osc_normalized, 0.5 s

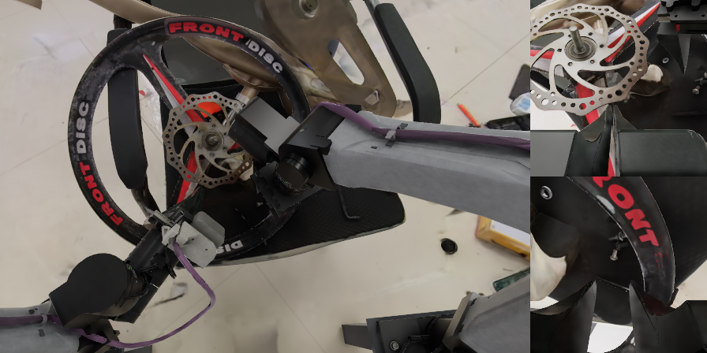R 259 -45 521, 25 -2 -97, -88 -42 -22, 31. L 249 70 583, 81 -58 -5, -52 -68 -51, 1. Camera 57 3 1044, 42 -8 -90, -9 -99 5

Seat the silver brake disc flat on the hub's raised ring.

[0.033, 0.022, -0.079, 0.001, 0.000, 0.005, 0.28, 0.007, -0.001, -0.006, 0.006, 0.001, 0.001, 0.96]
